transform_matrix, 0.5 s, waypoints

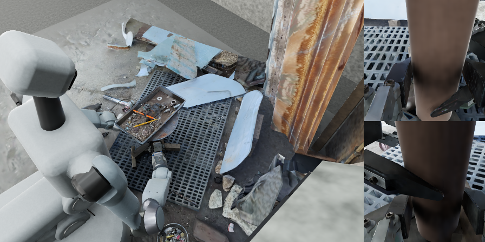R 434 115 79, 48 81 -33, 86 -51 0, 48. L 431 105 114, 51 -82 -25, -85 -53 1, 48. Camera -64 -626 1466, 41 43 -80, 74 -67 2
right matrix: 0.169 0.860 0.482 0.434 0.283 -0.511 0.812 0.115 0.944 0.000 -0.329 0.079; gripper: 0.048
left matrix: 0.145 -0.846 0.513 0.431 -0.205 -0.533 -0.821 0.105 0.968 0.013 -0.251 0.114; gripper: 0.048

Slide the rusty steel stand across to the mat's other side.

right matrix: 0.142 0.866 0.479 0.431 0.251 -0.500 0.829 0.128 0.958 0.002 -0.288 0.088; gripper: 0.003
left matrix: 0.128 -0.841 0.525 0.434 -0.197 -0.541 -0.818 0.114 0.972 0.002 -0.235 0.120; gripper: 0.004
